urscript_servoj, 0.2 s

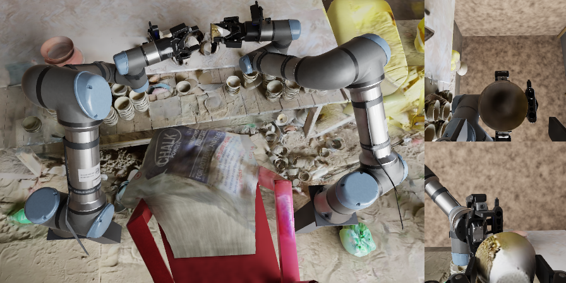R joints -62 -136 -82 38 153 0, 606 -73 323, 0 100 0, 100 0 0, 66. L joints -106 -128 -97 45 38 -90, 586 -11 323, 38 -93 0, 0 0 100, 88. Camera -237 -21 1119, 43 -2 -90, -5 -100 0
servoj([-1.0893, -2.3793, -1.4245, 0.6596, 2.6625, -0.0033]) # right
rq_move(63) # right
servoj([-1.8434, -2.2412, -1.6918, 0.7886, 0.6571, -1.5753]) # left
rq_move(0) # left

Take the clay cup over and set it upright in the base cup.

servoj([-1.0893, -2.3793, -1.4246, 0.6586, 2.6623, -0.0044]) # right
rq_move(178) # right
servoj([-1.8844, -2.2876, -1.6102, 0.7518, 0.6979, -1.5739]) # left
